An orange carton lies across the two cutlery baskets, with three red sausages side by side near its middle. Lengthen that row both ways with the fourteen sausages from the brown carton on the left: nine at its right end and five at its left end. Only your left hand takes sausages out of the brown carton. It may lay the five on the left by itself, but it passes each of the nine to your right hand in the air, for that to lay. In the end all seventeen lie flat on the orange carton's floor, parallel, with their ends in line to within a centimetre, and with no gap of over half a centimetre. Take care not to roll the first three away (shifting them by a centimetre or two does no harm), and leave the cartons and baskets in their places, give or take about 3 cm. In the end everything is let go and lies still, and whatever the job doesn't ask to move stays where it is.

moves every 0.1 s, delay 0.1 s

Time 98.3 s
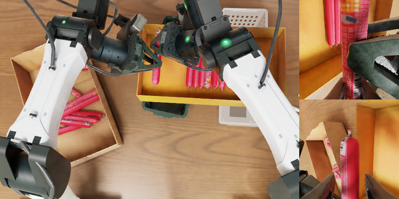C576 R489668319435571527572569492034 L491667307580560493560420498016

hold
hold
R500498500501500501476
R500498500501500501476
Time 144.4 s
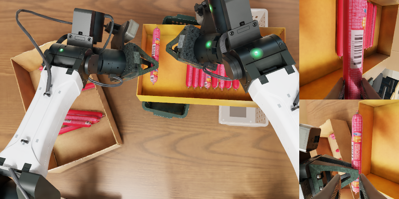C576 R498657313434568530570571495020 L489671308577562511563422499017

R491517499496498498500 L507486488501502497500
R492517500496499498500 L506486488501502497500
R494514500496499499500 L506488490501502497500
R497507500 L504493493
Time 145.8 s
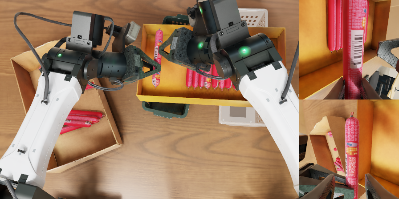C576 R494662313433570527571570494034 L490667305580560510560420498017

R492513503
R497509502
R498507502
R498507503
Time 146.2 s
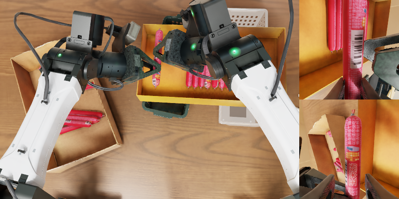C576 R491665314433570526571570494034 L490667305580560510560420498017

R496509503
R496510503
R496510503
R498507503
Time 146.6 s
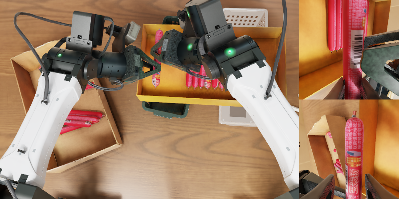C576 R489667314433569526571571494034 L490667305580560510560420498017

R500505502
R501503502
R502503502
R502503502
R501502501
R501503501
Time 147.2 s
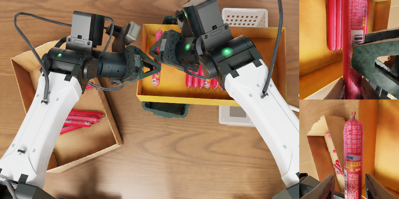C576 R489668315433570526571570493034 L490667305580560510560420498017

R501502501
hold
hold
hold
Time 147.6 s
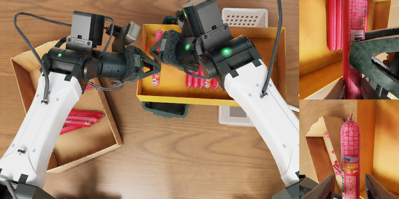C576 R489668315434570526571570493034 L490667305580560510560420498017

hold
R500500500500500500477
R500500500500500500477
R500500500500500500488
R500499499500500500495
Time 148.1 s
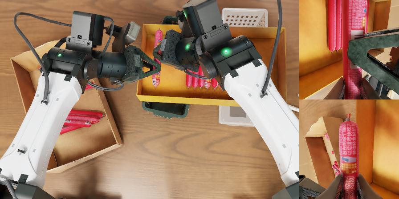C576 R489668315434570526571570493016 L490667305580560510560420498017

R500499499500500500495
R500499500500500500495
R500499500500500500505
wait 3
L501500501500500500520
L500500501500500500520
L500500501500500500512
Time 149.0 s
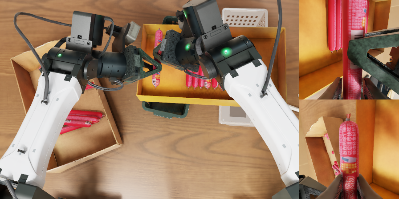C576 R489668315434570527572570493015 L490667305579560510560420498030

hold
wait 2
L488491499502502502500
L476483497504504503500
L474477502508505503500
